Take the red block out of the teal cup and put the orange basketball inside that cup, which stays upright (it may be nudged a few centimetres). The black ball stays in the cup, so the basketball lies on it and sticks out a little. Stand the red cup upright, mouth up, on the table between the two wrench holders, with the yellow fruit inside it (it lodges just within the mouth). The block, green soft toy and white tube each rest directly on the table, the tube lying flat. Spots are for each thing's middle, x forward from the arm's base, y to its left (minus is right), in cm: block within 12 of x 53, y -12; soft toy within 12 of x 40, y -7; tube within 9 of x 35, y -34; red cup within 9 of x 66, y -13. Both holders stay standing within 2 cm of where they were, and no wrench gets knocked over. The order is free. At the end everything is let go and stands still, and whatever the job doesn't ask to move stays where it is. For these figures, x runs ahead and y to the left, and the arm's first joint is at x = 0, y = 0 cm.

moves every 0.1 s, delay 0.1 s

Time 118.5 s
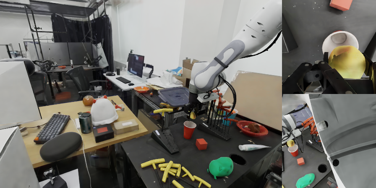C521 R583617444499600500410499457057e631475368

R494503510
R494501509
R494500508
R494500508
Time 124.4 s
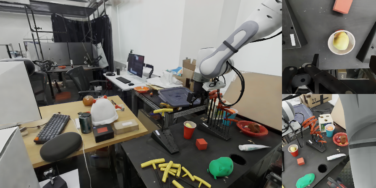C521 R587598442500600503409502459087e634461359

R503494488496498501500
R502493489497498501500
R502493490497498501500
R502493490497497501500
R502493490497497501500
R502493490497497501500
R502493490497498501500
R502493490497498501500
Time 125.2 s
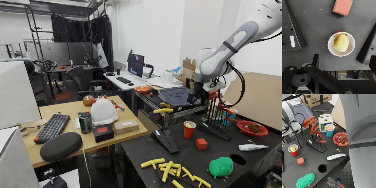C521 R587599441500600502409501458087e634461359

R503493491497498500500
R502493491497498500500
R502494492497498500500
R502494492497498500500
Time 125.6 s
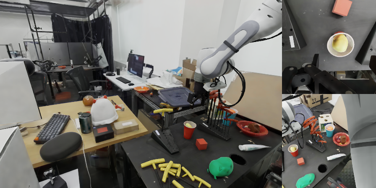C521 R587598441500600502409501458087e635461359

R502494492
R502494492
R502494492
R502494493
R502494494
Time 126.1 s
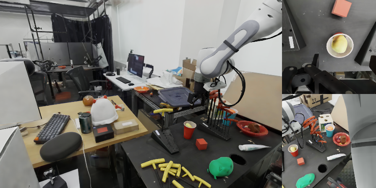C521 R587598440500600501410500457087e635461359

R502496496
R502498497
R501499497
R501499497
